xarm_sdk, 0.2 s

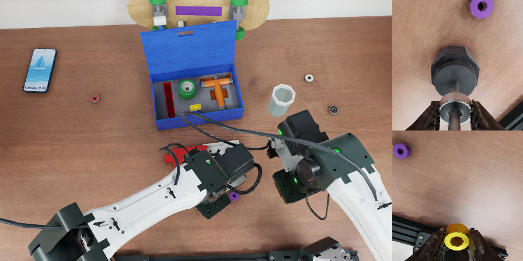R 165 -187 165, 2 1 -100, 34 -94 0, 18. L 161 1 98, 1 -2 -100, -84 -55 0, 25. Camera 23 20 891, 37 0 -93, -3 -100 -1
right.set_servo_cartesian([164.7, -187.4, 165.2, -179.8, -1.1, 20.2])
right.set_gripper_position(168)
left.set_servo_cartesian([160.6, 1.2, 98.1, 179.9, -1.1, -56.9])
left.set_gripper_position(237)

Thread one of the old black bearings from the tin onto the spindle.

right.set_servo_cartesian([164.5, -187.5, 165.3, -179.8, -1.0, 20.3])
right.set_gripper_position(0)
left.set_servo_cartesian([160.9, 2.7, 83.1, 180.1, 0.7, -56.9])
left.set_gripper_position(0)
